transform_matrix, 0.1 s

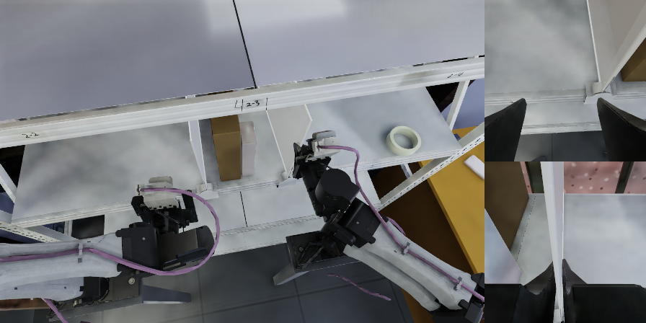R 232 -248 175, 100 5 -6, 4 -100 -3, 5. L 162 84 144, 95 -4 -32, -5 -100 0, 74. Camera -98 -46 808, 44 -8 -90, -18 -98 0
right matrix: 0.059 0.045 0.997 0.232 -0.024 -0.999 0.046 -0.248 0.998 -0.027 -0.058 0.175; gripper: 0.005
left matrix: 0.318 -0.047 0.947 0.162 -0.017 -0.999 -0.044 0.084 0.948 -0.002 -0.318 0.144; gripper: 0.074

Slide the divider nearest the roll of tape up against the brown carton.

right matrix: 0.055 -0.068 0.996 0.234 -0.036 -0.997 -0.066 -0.233 0.998 -0.032 -0.057 0.183; gripper: 0.000
left gripper: 0.073
